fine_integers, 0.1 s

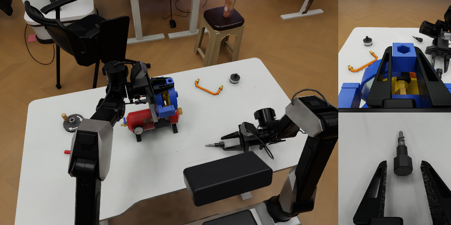R 267 -210 20, 25 89 -39, 96 -27 1, 41. L 440 -33 242, -1 -100 0, -100 1 0, 24. Camera -51 109 805, 55 -16 -82, -27 -96 0
26707,-21033,1991,-17255,-13237,-11589,4064,44035,-3254,24238,11995,-12142,11975,2403

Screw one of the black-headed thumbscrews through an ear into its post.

26719,-20565,1574,-17303,-13278,-11432,4052,44039,-3244,24240,11976,-12146,11974,0
